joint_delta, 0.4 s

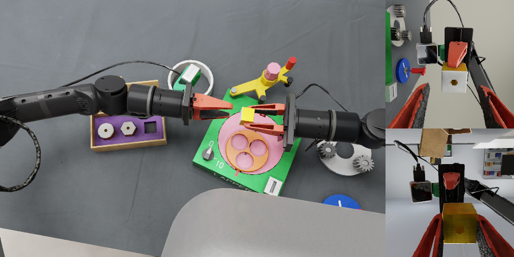R joints 15 136 -68 64 -18 88, 389 -16 212, 2 99 -16, -100 2 0, 29. L joints -11 138 -78 -89 31 30, 393 40 208, 0 -100 -1, 0 -1 100, 45. Camera 160 73 787, 31 4 -95, 13 -99 0

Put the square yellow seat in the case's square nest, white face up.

R500500500500500500486 L502538493501480498496
